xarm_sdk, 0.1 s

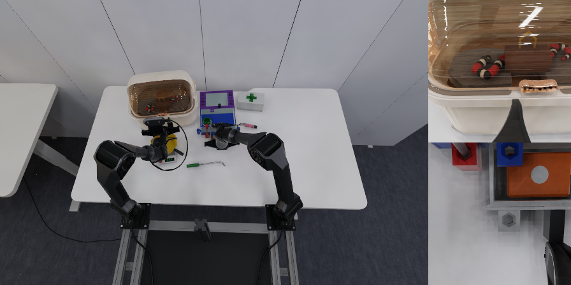R 331 -58 33, 19 1 -98, 5 -100 0, 0. L 403 223 169, 93 12 -35, 13 -99 -1, 57. Camera -175 -42 1079, 45 2 -89, 1 -100 -2
right.set_servo_cartesian([331.1, -58.2, 33.4, -179.8, -10.8, 3.1])
right.set_gripper_position(0)
left.set_servo_cartesian([402.9, 222.8, 168.9, -179.1, -69.5, 6.5])
left.set_gripper_position(487)

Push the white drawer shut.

right.set_servo_cartesian([359.6, -56.0, 34.5, -180.2, -10.1, 3.3])
left.set_servo_cartesian([403.0, 222.7, 169.0, -179.2, -69.6, 6.7])
left.set_gripper_position(497)
